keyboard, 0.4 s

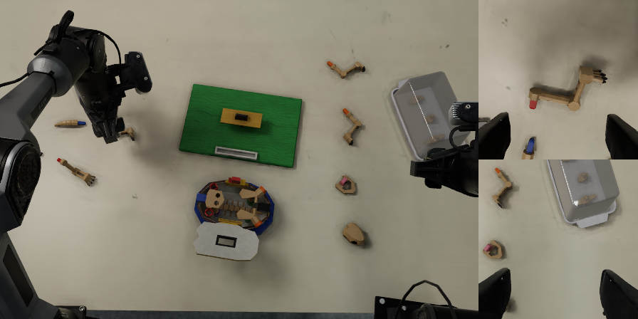R 305 670 221, 2 92 40, 100 1 -6, 69. L -253 812 367, -6 100 -4, 32 -2 -95, 71. Camera 865, -1 94 33, 100 1 0

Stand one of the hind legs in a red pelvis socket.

R> x1 L> a2 f26 s1
